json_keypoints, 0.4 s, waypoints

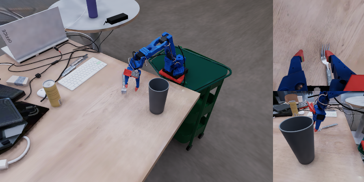R 285 -33 66, 43 -4 -90, 61 -72 32, 46. Camera 745 517 724, -49 -53 -69, -73 68 -1
{"arm": {"points": [233.7, -28.2, 174.4, 264.7, -9.4, 55.3, 305.3, -56.8, 76.6]}}

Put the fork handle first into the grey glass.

{"arm": {"points": [271.1, -52.0, 172.0, 288.6, -37.5, 49.8, 336.4, -77.2, 69.3]}}
